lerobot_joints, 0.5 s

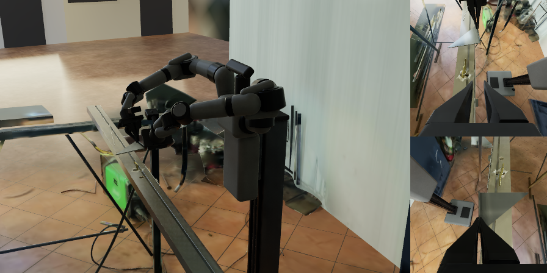R joints -78 76 -75 -104 46 -4 -73, 418 -161 1134, -13 71 -69, 99 16 -2, 3. L joints -96 68 -83 -113 59 15 -55, 413 65 1182, 0 -70 -71, -100 0 0, 22. Torso joints 675. Base. Camera 829 1650 1817, -34 -88 -34, -93 36 0
{"right_j1.pos": -77.8, "right_j2.pos": 75.6, "right_j3.pos": -74.6, "right_j4.pos": -104.1, "right_j5.pos": 45.8, "right_j6.pos": -4.2, "right_j7.pos": -73.0, "right_grip.pos": 3, "left_j1.pos": -95.8, "left_j2.pos": 68.2, "left_j3.pos": -83.3, "left_j4.pos": -113.4, "left_j5.pos": 58.6, "left_j6.pos": 14.6, "left_j7.pos": -55.5, "left_grip.pos": 24, "t1.pos": 675.3, "forward.pos": 0.0, "left.pos": 0.0, "turn_left.pos": 0.0}

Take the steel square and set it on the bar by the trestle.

{"right_j1.pos": -82.8, "right_j2.pos": 71.6, "right_j3.pos": -76.5, "right_j4.pos": -112.6, "right_j5.pos": 50.3, "right_j6.pos": 9.2, "right_j7.pos": -60.9, "right_grip.pos": 0, "left_j1.pos": -95.8, "left_j2.pos": 68.2, "left_j3.pos": -83.3, "left_j4.pos": -113.4, "left_j5.pos": 58.6, "left_j6.pos": 14.6, "left_j7.pos": -55.5, "left_grip.pos": 26, "t1.pos": 675.3, "forward.pos": 0.0, "left.pos": 0.0, "turn_left.pos": 0.0}
